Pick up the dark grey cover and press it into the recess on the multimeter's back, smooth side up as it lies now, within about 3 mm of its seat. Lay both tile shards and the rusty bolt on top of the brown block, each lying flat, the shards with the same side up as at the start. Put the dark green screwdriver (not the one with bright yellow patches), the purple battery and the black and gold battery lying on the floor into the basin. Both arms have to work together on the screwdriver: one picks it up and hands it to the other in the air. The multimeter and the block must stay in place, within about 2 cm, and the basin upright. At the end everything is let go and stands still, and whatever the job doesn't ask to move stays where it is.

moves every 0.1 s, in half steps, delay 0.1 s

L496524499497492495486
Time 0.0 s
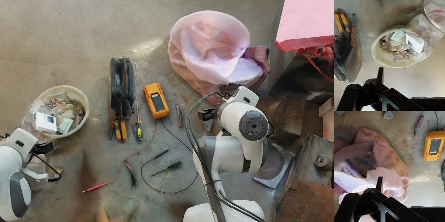C566 R548732353492586550402501482087e558692201 L393735321491588547401499483087e433692176

L492548500496484491486
L488576500492476486489
L483594503491468484500
L483592505493468484500
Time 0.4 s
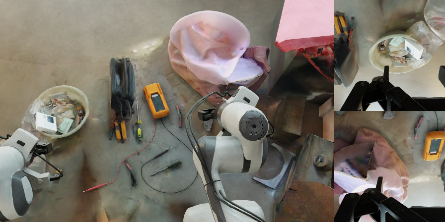C566 R548732353492586550402501482087e558692201 L392743320491590542403502476073e434690178

L482594509493464484500
L484594511491462484500
L486582509492466486500
L483586513490462488500
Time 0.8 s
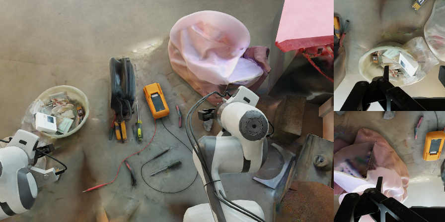C566 R548732353492586550402501482087e558692201 L390757320492593536408507461073e435684185

L481588515490458488500
L485570513492464490500
L482572517492462490500
L482572521490458490500
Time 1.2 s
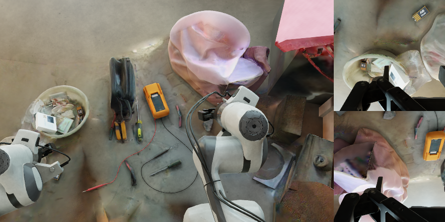C566 R548732353492586550402501482087e558692201 L388768321492595529417509445073e435677195

L480578520490452490500
L480582520487448491500
L480586517487446491500
L484588511487446491500
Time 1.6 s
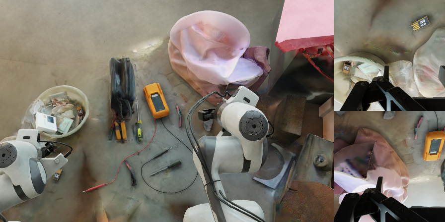C566 R548732353492586550402501482087e558692201 L385780321490597520432508427073e434671208

L485592503487446493500
L488594498489448494500
L492572500493460497500
L493568497494464499500
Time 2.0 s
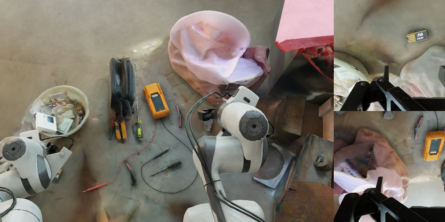C566 R548732353492586550402501482087e558692201 L384794320490599511451504413073e432666223

L493560495496468499500
L493554493496472501500
L494548491498476502500
L493536495499482504500
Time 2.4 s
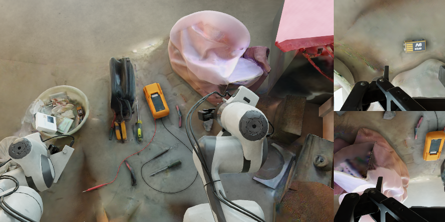C566 R548732353492586550402501482087e558692201 L384802318490599506464502407073e430665232

L495530495499484504500
L495526495499486504500
L495522495499488504500
L495520495501488504500
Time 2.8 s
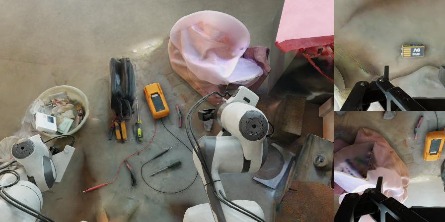C566 R548732353492586550402501482087e558692201 L384806317490599503470500405073e428664237

L495518495501490504500
L497518495501490504500
L497518495501490504500
L496514497501492504500
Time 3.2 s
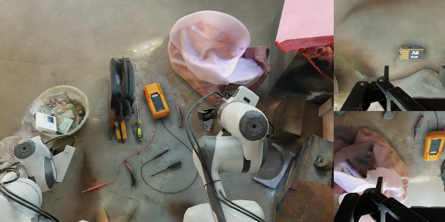C566 R548732353492586550402501482087e558692201 L384809316490599502474499403073e426664240

L496508499503496505500
L498504502
hold
hold
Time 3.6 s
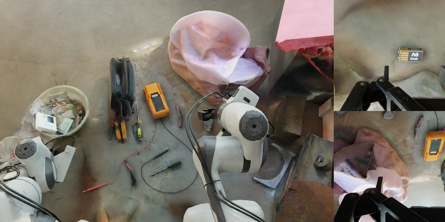C566 R548732353492586550402501482087e558692201 L384810316490599501475499403073e426664241

hold
hold
hold
hold
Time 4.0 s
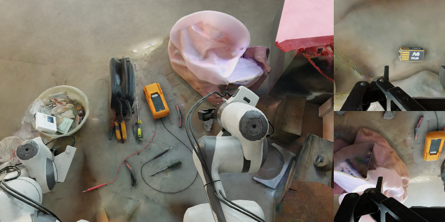C566 R548732353492586550402501482087e558692201 L384810316488599503476500403073e426664241

L498496498
L498496498
L498496498
L495516495
L491538492502502500500
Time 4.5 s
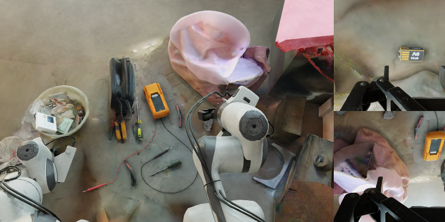C566 R548732353492586550402501482087e558692201 L383810316488599503476500403073e425664242

L489556492
L491568492500502500500
L494568497
L499556504501502496500
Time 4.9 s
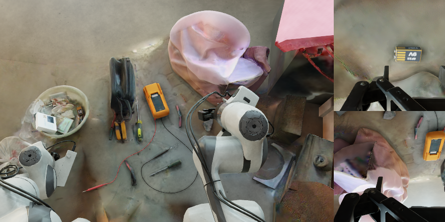C566 R548732353492586550402501482087e558692201 L381817313484599504474500403073e421665247

L500548510
L497538514
L495534517
L494530519
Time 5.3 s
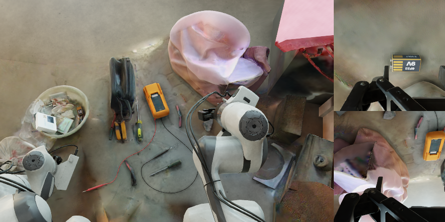C566 R548732353492586550402501482087e558692201 L381822312485599505473501404073e414666252

L492530519
L490528518
L487526516
L487524516
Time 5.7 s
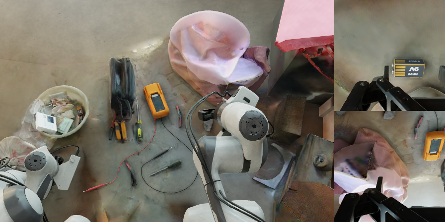C566 R548732353492586550402501482087e558692201 L382825313486599505473501404073e409667255

L487520514
L487516514
L489512514
L489510512
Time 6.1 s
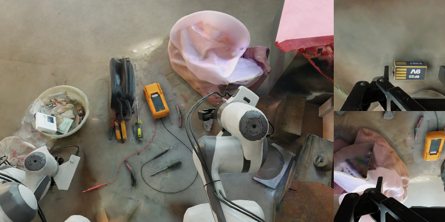C566 R548732353492586550402501482087e558692201 L382827313486599505473501404073e406668256

L489508512
L489506512
L492506511
L494506509
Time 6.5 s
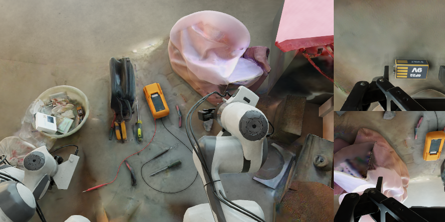C566 R548732353492586550402501482087e558692201 L380827314487599505474501403073e405668257

L499504504
hold
hold
hold
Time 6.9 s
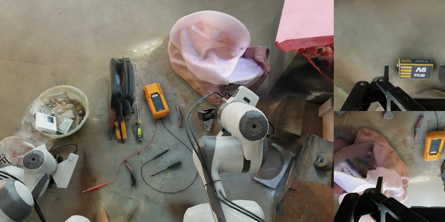C566 R548732353492586550402501482087e558692201 L381828315487599505474501403073e404669258

L498498498
L498498498
L498498498
L498498498
L498498498
L498498498
L498498498
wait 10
L501500496498500500460
L501500496498500500460
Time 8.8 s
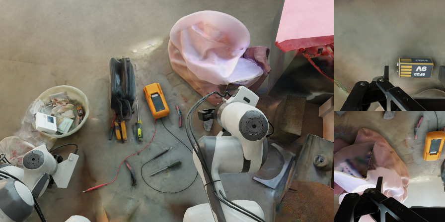C566 R548732353492586550402501482087e558692201 L380828315487599505474501404070e404669258

L500500498498500500464
L502500498500500500473
L502500498500500500482
L502500500500500500486
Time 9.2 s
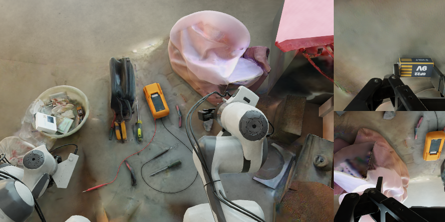C566 R548732353492586550402501482087e558692201 L380828314487599505474501403047e404669258

L502500500500500500486
L502500500500500500486
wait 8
L504474499
L508446500
L512412523496502501490
L514384542493506505490e637472417
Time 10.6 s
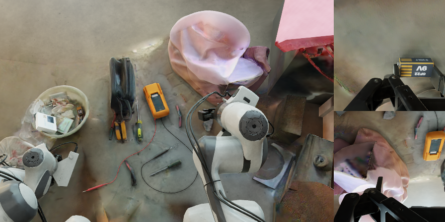C566 R548732353492586550402501482087e558692201 L381825316489599503476501403047e410667255

L518374575491508506490e613480430
L526372607491512504490
L522384627489512504490
L517402634488510500490
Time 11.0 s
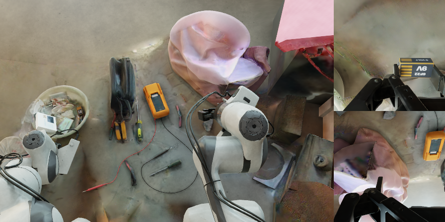C566 R548732353492586550402501482087e558692201 L385807327485599499474495404047e423665248

L510428626489508496490
L508446618491504494490
L505462611491502492490
L502484582493500493490
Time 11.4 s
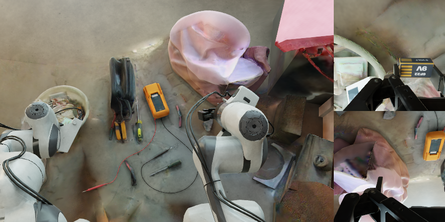C566 R548732353492586550402501482087e558692201 L388794342484599495469490405047e424665249

L497494587500502488490
L492500594507506485490
L489500598511508484490
L486516605513510486490
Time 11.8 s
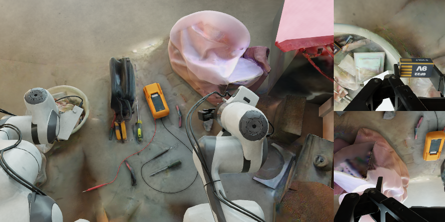C566 R548732353492586550402501482087e558692201 L389791352488599497468493406047e419666255

L482532611514510489490
L479548618516512489490
L480546594512510492490
L477552595509510498490
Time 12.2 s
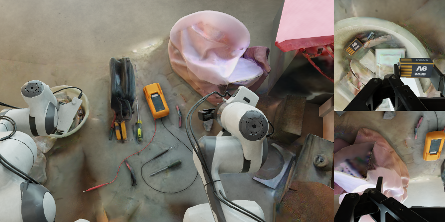C566 R548732353492586550402501482087e558692201 L390794364492600503464500407047e414668262

L476554601506510501490
L476556612505508505490
L477550595506504503490
L475558595505502505490
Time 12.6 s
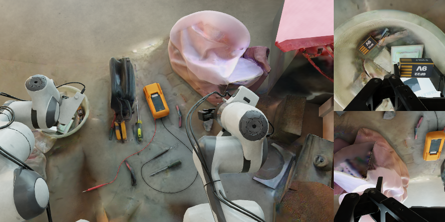C566 R548732353492586550402501482087e558692201 L390798374491599505459501409047e408673270

L473566597503502505490
L471562588503502507490
L473570576
L472578562
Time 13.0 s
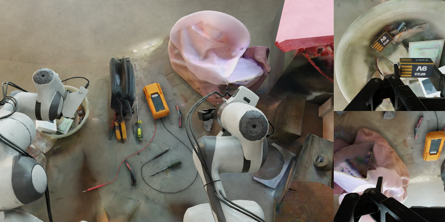C566 R548732353492586550402501482087e558692201 L390804383489599505458500409047e404678279

L471564545
L470566537
L471562533
L472562529506498503490e488536540
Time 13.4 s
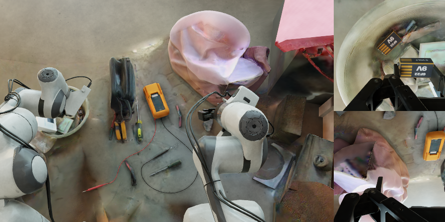C566 R548732353492586550402501482087e558692201 L390811386489599504458499409047e402682284

L473552525506498503490e489532535
L473548523506500503490
L475544522
L473542521
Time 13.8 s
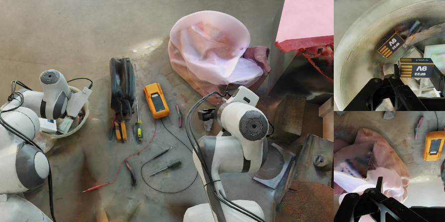C566 R548732353492586550402501482087e558692201 L390815387489599504457499410047e401684287

L474544519
L474546519
L474546519
L474542519
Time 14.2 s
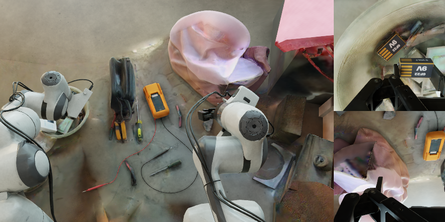C566 R548732353492586550402501482087e558692201 L389818387489599504457499410047e401685288

L474536519
L474530519
L476526520
L476524520
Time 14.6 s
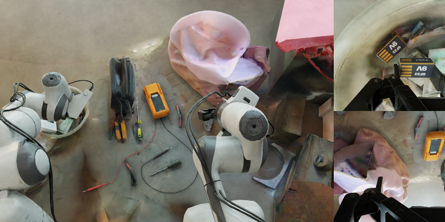C566 R548732353492586550402501482087e558692201 L389819387488599505457500410047e400687289

L479524516
L486518509
L495510507
hold
